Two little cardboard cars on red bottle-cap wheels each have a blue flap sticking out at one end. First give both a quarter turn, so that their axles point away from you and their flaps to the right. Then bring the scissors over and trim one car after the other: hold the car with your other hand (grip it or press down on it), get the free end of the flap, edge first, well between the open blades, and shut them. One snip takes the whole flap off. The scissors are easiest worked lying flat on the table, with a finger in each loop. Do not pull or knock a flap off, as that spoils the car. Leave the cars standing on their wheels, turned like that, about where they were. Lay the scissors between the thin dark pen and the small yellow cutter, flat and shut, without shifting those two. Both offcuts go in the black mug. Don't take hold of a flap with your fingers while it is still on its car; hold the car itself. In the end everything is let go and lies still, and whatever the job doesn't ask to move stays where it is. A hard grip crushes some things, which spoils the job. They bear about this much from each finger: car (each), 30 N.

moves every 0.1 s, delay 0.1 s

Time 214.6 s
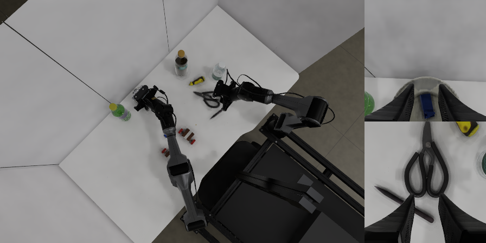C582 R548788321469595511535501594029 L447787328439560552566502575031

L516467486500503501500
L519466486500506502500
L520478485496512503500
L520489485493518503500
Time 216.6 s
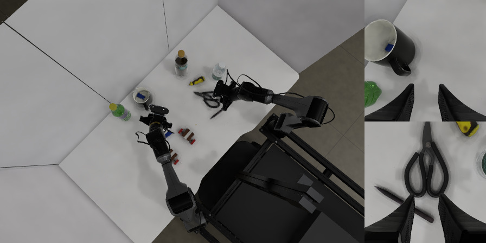C582 R548788321469595511535501594029 L471783298492586550594522476031

L517512477489522501500
L517513477489522501500
L517513477489522501500
L518513477489521501500
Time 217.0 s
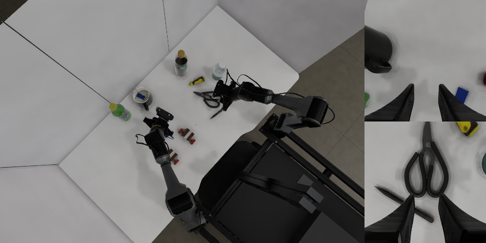C582 R548788321469595511535501594029 L476787291502592540585519451031

L516512478490520501500
L515511480491517501500
L512510483492515500500
L509506488494510500500
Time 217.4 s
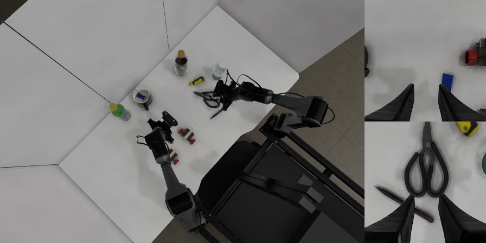C582 R548788321469595511535501594029 L480790285508595529572514433031

L508506490495508500500
L508507491495508500500
L508507491495508501500
L509508490494509501500
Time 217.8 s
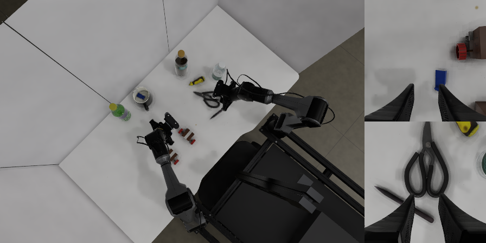C582 R548788321469595511535501594029 L481791283510596525567512426031

L509509490494509501500
L509509490494508500500
L507508492495506500500
L505507494496503500500
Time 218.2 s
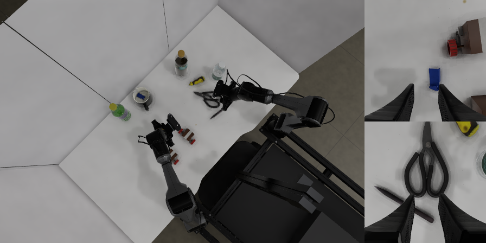C582 R548788321469595511535501594029 L483792280511597521560510421031

L504506496497502500500
L504505497
L504505497
L504505497
L503504497
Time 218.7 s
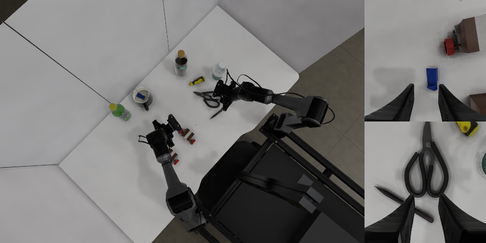C582 R548788321469595511535501594029 L483792280511598519559509420031

L502503498
L501502498
hold
hold
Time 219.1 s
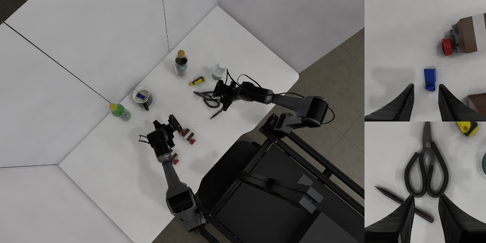C582 R548788321469595511535501594029 L484793279512598517559507419031

hold
hold
L502511502498498499510
L504520504496496498510
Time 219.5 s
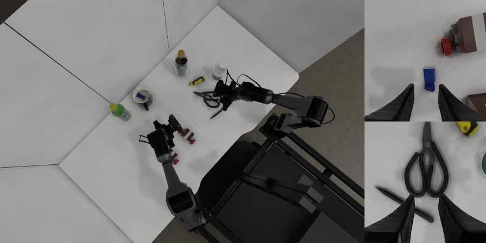C582 R548788321469595511535501594029 L484794279512598517558507419033

L505525505495495498505
L504522505495494498500
L501513505497495499500
L500509506499496500500
